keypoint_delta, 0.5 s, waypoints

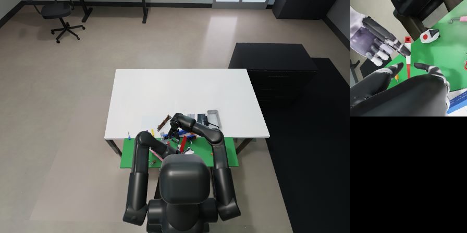R 19 1057 499, 40 78 -49, -65 61 44, 18, tips 2 93 166, 2 132 184, -10 96 122, -27 101 119, -48 106 117. L 44 1097 474, -38 39 84, 67 74 -5, 49, tips -5 93 166, -4 158 173, 7 110 114, 24 113 115, 42 111 114. Camera 1249, 1 83 56, 100 -1 0

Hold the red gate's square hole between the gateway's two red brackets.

R505506501503496495496504501t500501500 L500499500469467502534540498t500500500
